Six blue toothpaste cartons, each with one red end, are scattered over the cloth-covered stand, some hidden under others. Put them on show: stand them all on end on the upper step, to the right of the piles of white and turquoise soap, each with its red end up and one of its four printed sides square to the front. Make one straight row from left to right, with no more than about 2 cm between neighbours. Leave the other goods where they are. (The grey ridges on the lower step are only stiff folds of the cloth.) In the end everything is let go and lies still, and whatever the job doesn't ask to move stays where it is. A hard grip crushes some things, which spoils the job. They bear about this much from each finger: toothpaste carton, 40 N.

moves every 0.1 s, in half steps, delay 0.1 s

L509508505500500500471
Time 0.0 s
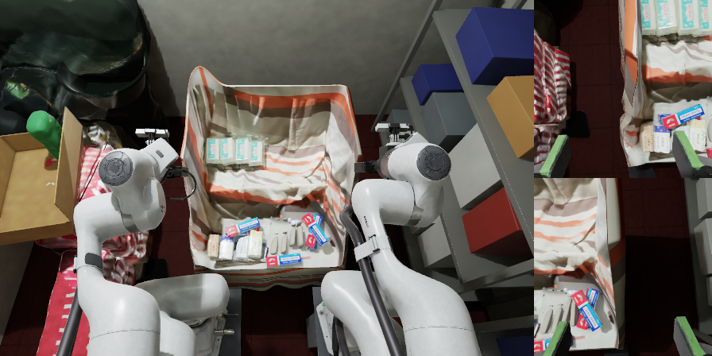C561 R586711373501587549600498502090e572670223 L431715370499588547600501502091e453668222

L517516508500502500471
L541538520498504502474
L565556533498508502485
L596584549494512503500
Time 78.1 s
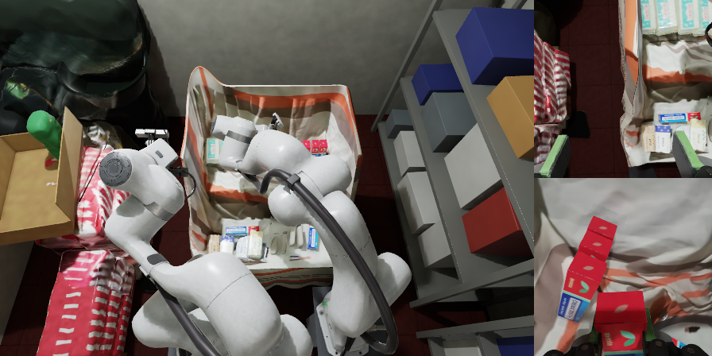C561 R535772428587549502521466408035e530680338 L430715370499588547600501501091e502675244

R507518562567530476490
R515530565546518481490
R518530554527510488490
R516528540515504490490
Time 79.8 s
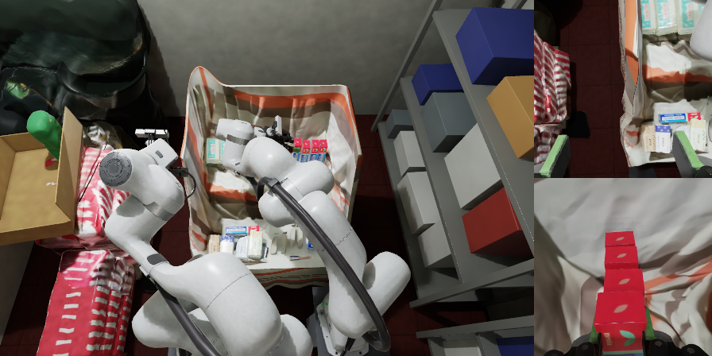C561 R540780439593537503503500400035e525699345 L430715370499588547600501501091e502675244

hold
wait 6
R502504498
R502510498
R502512498
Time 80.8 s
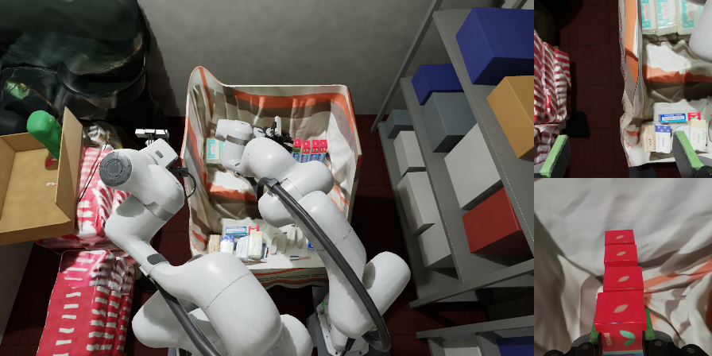C561 R540781439593537503503500400035e525699345 L430715370499588547600501501091e502675244

R500512498
R500508498
R500504500
R498502500500502500524
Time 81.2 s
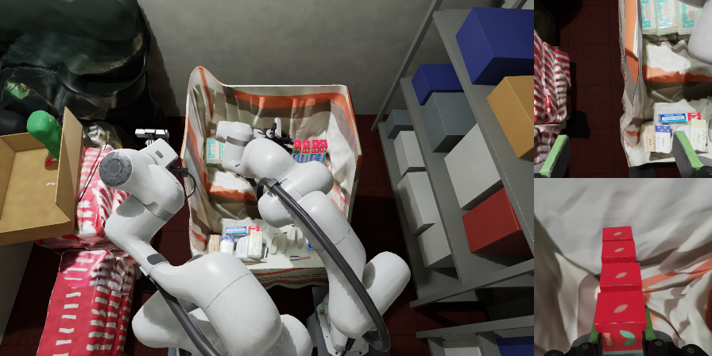C561 R540782439593536503503500400035e524700345 L430715370499588547600501501091e502675244

R498500502500500500524
R498498502500500500524
R498498500500500500517
R496494501500500500507
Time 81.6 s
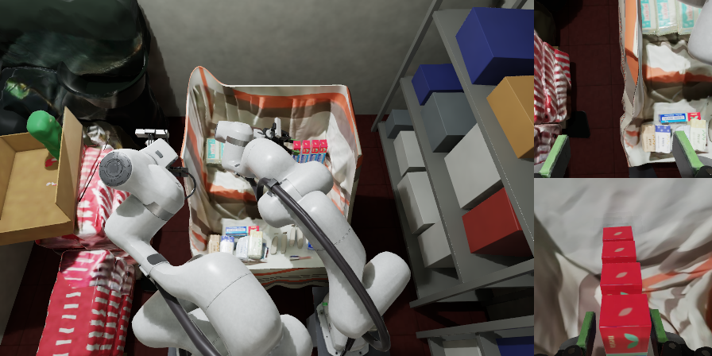C561 R540782439593536503503500400055e524700345 L430715370499588547600501501091e502675244

R494490499
R485474496
R479458495
R462424473497500508500
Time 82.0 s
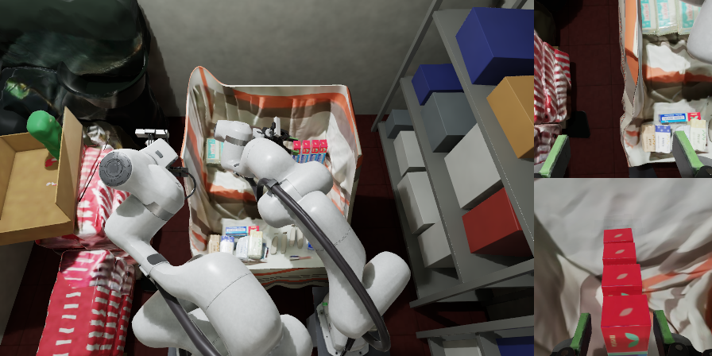C561 R539780439593536503502501400059e524699344 L430715370499588547600501501091e502675244

R451396452496500515500
R446404419492502544491
R448424388487504568491
R455462365485504591493
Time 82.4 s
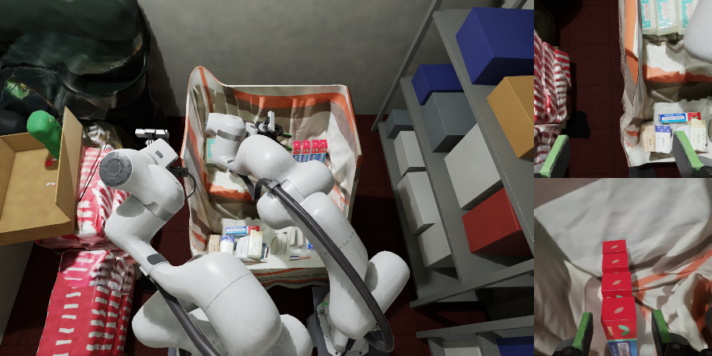C561 R530769435590543503502503400053e525690340 L430715370499588547600501501091e502675244

R460488356484502603500
R461516350487502609500
R458534344487502611500
R453552339489502609500
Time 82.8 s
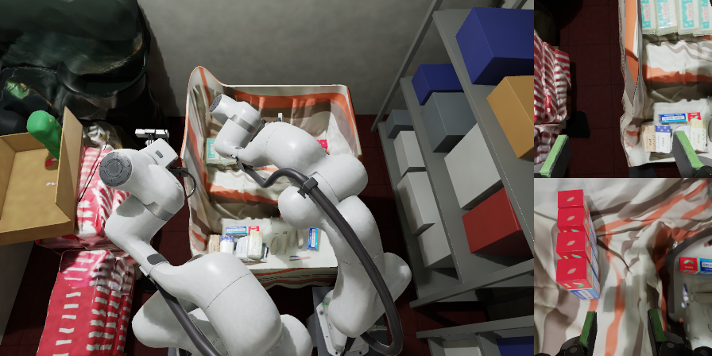C561 R520766421560580497500497400049e539666330 L430715370499588547600501501091e502675244

R449562338491502606500
R445574340494504600500
R444580346497506595500
R450582360500506583500
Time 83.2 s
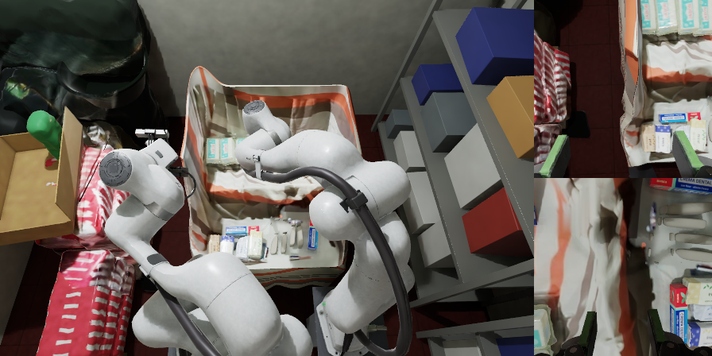C561 R509776401512599491502490401049e553652318 L430715370499588547600501501091e502675244

R458582375502506572500
R467578394504508560500
R473574411505508552500
R478574426504508544500
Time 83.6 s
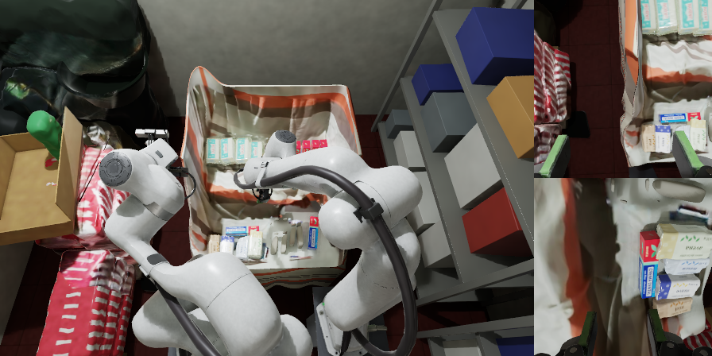C561 R497790383473595487505488401049e556650314 L430715370499588547600501501091e502675244

R479580438506508540500
R477592449505508536500
R477602455504508532500
R481602468503508524500
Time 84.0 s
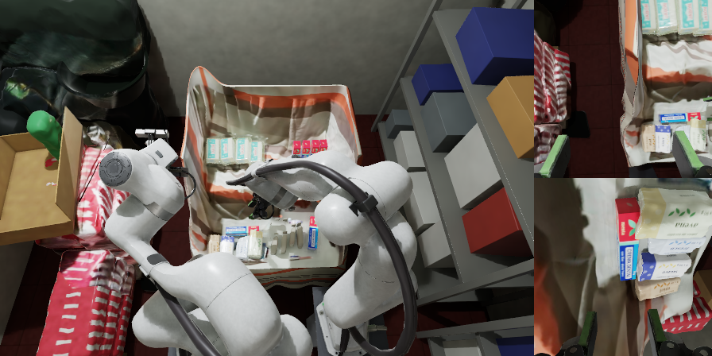C561 R489800371450586487507489401049e554652319 L430715370499588547600501501091e502675244

R481600482504508518500
R488582500505508509500
R495566509504508501500
R508544513503508495500
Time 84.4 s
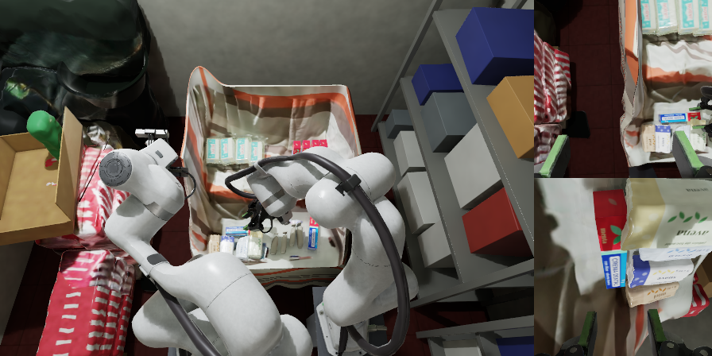C561 R483812365440579487508489401049e550659329 L430715370499588547600501501091e502675244

R516528514503508494500
R522516513505508493500
R528512510505508493500
R530512510505508491500
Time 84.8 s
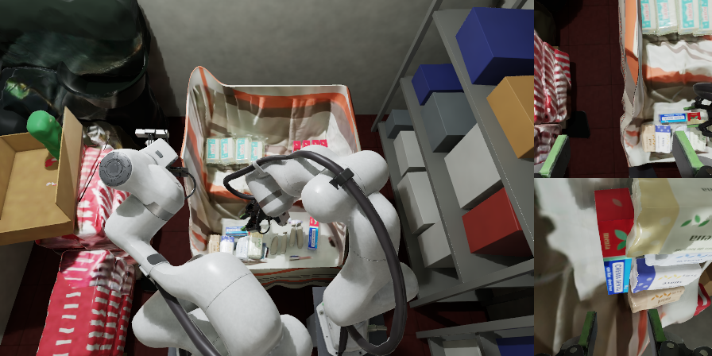C561 R481815366439578486508489401049e549663332 L430715370499588547600501501091e502675244

R531512508505508491500
R527510504503508494500
R520508497501504496500
R513504494
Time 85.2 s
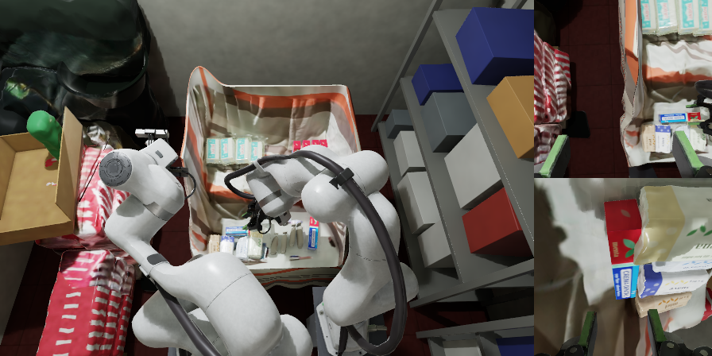C561 R483816367441580490505491401049e549663332 L430715370499588547600501501091e502675244

R507502495
R501498496
R500498498
hold
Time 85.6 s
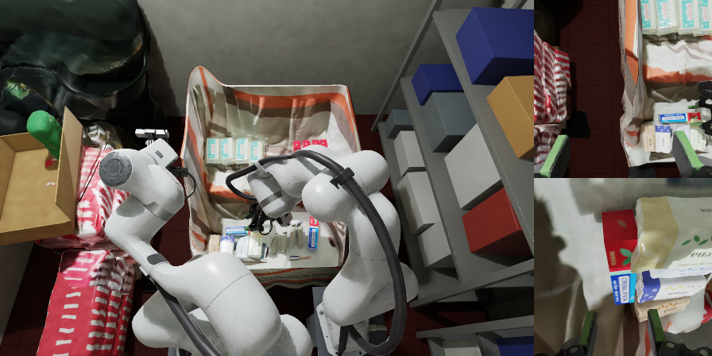C561 R484816367441580490504491401049e549663333 L430715370499588547600501501091e502675244

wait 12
R494506501
R486516500502500498500
R471538498503500495500
R457560496505500491500
R451572497503498492500
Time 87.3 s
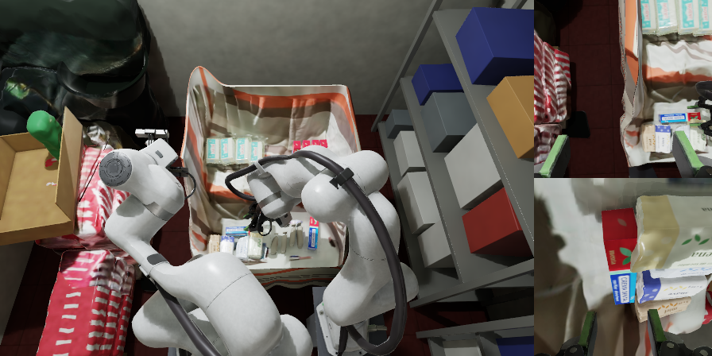C561 R484817366442581492504492400049e548663333 L430715370499588547600501501091e502675244

R451576499501498494500
R456572504
R465566509
R467560511
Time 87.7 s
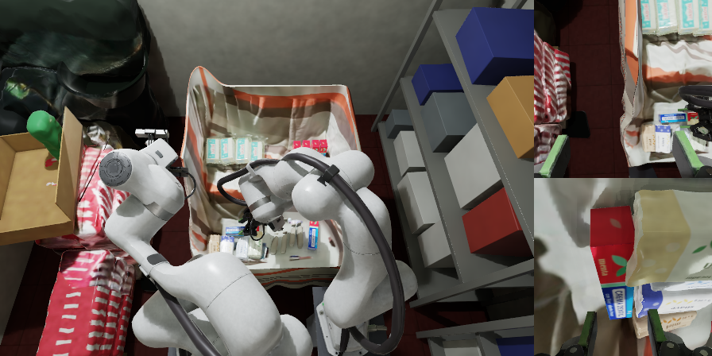C561 R478824364444582492505493400049e543669336 L430715370499588547600501501091e502675244

R469558510
R473550508
R477546507
R483538506
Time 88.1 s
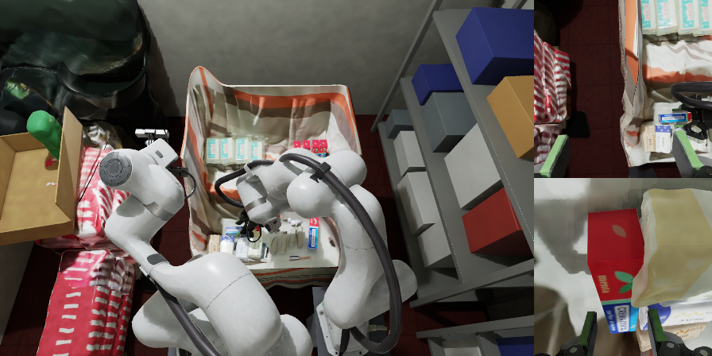C561 R475829365443582491505493400049e541673339 L430715370499588547600501501091e502675244

R487532508
R491526507
R493522509
R493522507501500496460
